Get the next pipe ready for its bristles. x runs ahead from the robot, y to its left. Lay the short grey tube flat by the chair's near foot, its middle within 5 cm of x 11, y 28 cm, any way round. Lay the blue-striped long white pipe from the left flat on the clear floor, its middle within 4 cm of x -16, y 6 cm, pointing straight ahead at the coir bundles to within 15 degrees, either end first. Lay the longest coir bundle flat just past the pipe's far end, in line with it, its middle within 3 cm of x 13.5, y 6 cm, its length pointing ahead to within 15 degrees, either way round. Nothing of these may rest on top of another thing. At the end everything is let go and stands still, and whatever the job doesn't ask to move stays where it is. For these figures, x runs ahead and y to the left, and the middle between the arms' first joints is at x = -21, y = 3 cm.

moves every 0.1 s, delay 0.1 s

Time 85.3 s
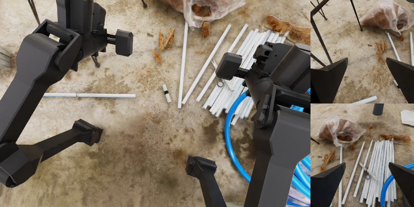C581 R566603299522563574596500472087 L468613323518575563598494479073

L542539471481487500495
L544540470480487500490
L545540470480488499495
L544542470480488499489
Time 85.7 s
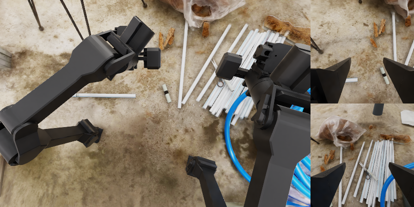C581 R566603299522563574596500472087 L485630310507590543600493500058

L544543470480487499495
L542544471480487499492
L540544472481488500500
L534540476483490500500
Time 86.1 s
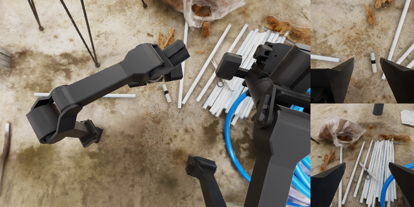C581 R566603299522563574596500472087 L501648298501598518598496519045

L530536480485490499500
L522528486488492499500
L517523489491494499500
L509512495496497500500
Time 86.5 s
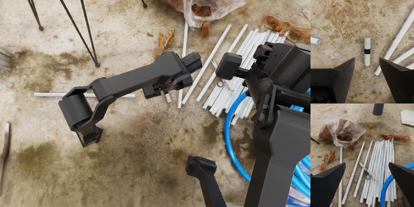C581 R566603299522563574596500472087 L510660291500600501595500530048

L504503498
L501499500
hold
hold
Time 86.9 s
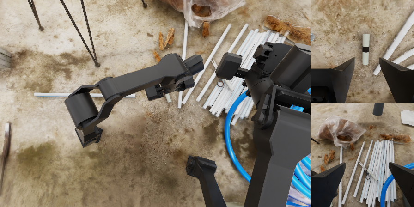C581 R566603299522563574596500472087 L511661291499600500595501531048

L501510501
L501520501
L500524501
L500523501
L500519501
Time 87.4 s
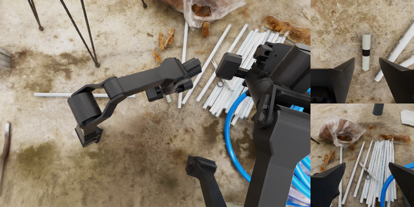C581 R566603299522563574596500472087 L511669291500600500595500531048

L500517501
L500511500
L500507500
L500503500500500500460
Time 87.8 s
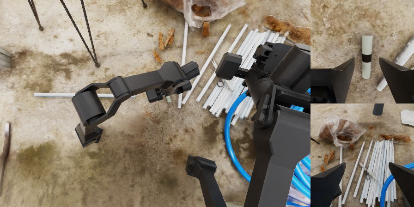C581 R566603299522563574596500472087 L511674291500600500595500531048

L499502501500500500460
L500500501500500500467
L499500500500500500486
L500500500501500500487
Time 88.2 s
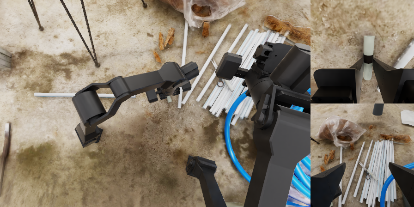C581 R566603299522563574596500472087 L511675291500600500595500531014

L500501500500500500487
L500500500500500500487
L499491500
L500482501
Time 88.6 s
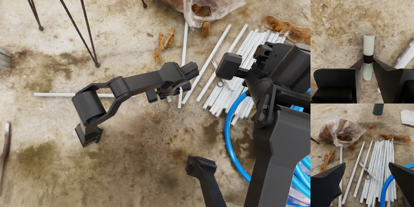C581 R566603299522563574596500472087 L511674291500600501595500531014

L496474503
L491471503
L494481502
L499494501
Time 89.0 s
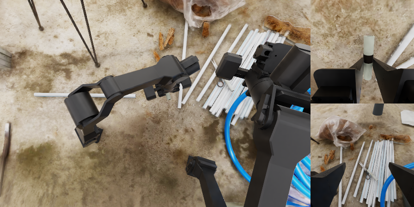C581 R566603299522563574596500472087 L509664292500600500595500532014

L501500500
hold
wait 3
L488499505500492500490
L477497509500485499490
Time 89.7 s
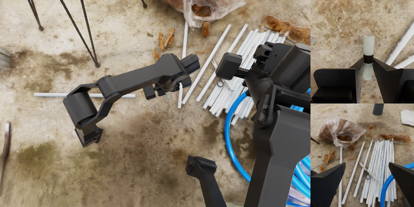C581 R566603299522563574596500472087 L508664292500600500594500533014

L467495514500478499490
L462495515500475500490
L456495518500471500490
L451496520499468500490
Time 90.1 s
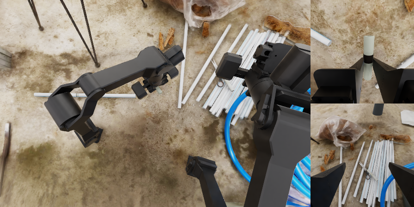C581 R566603299522563574596500472087 L493662299500600500577500563014

L446498523499465500490
L443499524500463500490
L444503522500463500490
L447506521500465499490
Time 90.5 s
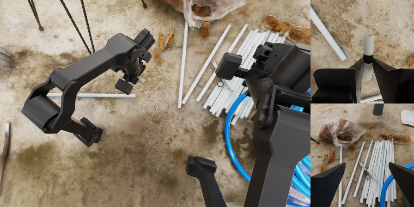C581 R566603299522563574596500472087 L471661308499600500537500593014

L454512518500470500490
L460514516500473500490
L470518512500485500490
L476521510500495500490
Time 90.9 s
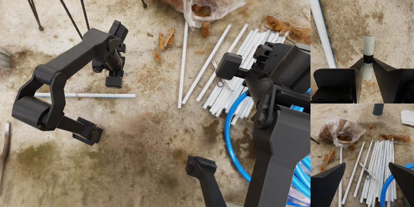C581 R566603299522563574596500472087 L455666314499600500500500600014

L486521506
L492519503
L497514501
L498509501
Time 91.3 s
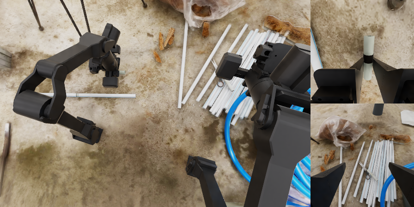C581 R566603299522563574596500472087 L451674316499600500502500600014

L500504500500500500527
L500502499500500500527
L500501500500500500524
hold
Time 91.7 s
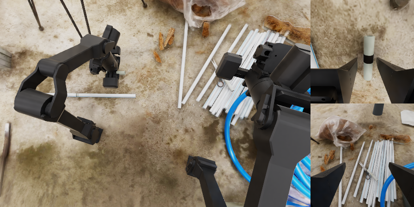C581 R566603299522563574596500472087 L451675316499600500502500600042

hold
hold
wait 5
L500488497
L499475495
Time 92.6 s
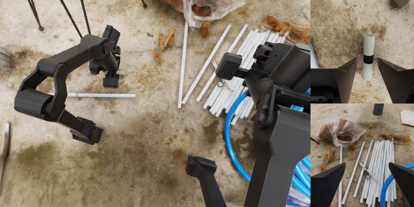C581 R566603299522563574596500472087 L451674316500600501502499600040

L494465486
L489462477
L474470465499500500504
L461479457
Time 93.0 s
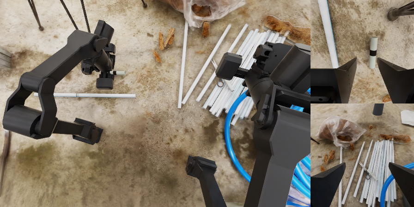C581 R566603299522563574596500472087 L446659308500600500502500600041

L451493458499500501506
L448499464
L451505472
L456507479500500501500
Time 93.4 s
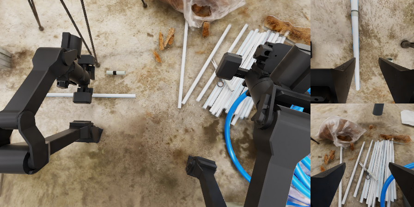C581 R566603299522563574596500472087 L426658294500600500502500600046

L465508485
L472506491
L486504495
L495502499
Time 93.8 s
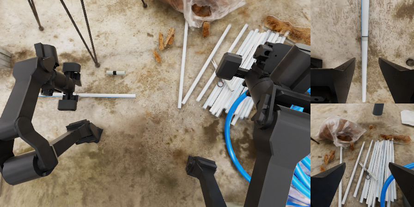C581 R566603299522563574596500472087 L415660290499600500502500600046

hold
hold
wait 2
L504510499
L508520499
